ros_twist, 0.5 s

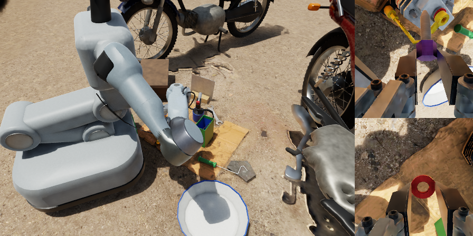R 221 -174 224, -3 3 -100, 9 100 2, 24. L 148 72 241, 29 -53 -80, 86 -21 46, 19. Camera -20 -871 1109, 24 66 -71, 94 -35 0

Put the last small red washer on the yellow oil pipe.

right_twist: {linear: {x: 0.013, y: 0.140, z: 0.026}, angular: {x: 0.02, y: 0.02, z: 0.05}}
right_gripper: {position: 0.000}
left_twist: {linear: {x: 0.000, y: 0.000, z: 0.000}, angular: {x: 0.00, y: 0.00, z: 0.00}}
left_gripper: {position: 0.000}
